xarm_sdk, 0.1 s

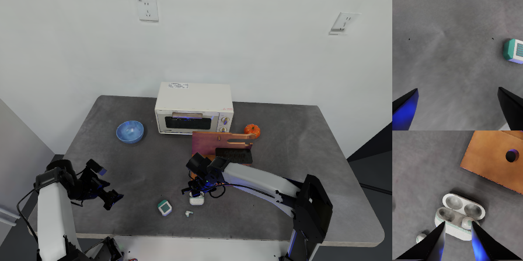R 234 20 69, 11 21 -97, 40 -91 -15, 24. L 199 325 136, 36 -40 -84, -57 -81 14, 77. Camera -70 46 812, 64 -1 -77, 2 -100 3
right.set_servo_cartesian([233.5, 19.6, 69.0, -171.4, -10.7, 22.2])
right.set_gripper_position(234)
left.set_servo_cartesian([198.9, 324.6, 135.6, 170.7, -31.2, -30.5])
left.set_gripper_position(747)

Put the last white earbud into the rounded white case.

right.set_servo_cartesian([219.5, 25.7, 76.7, -174.2, -8.9, 32.6])
right.set_gripper_position(227)
left.set_servo_cartesian([198.9, 324.8, 135.7, 170.7, -31.2, -30.5])
left.set_gripper_position(759)
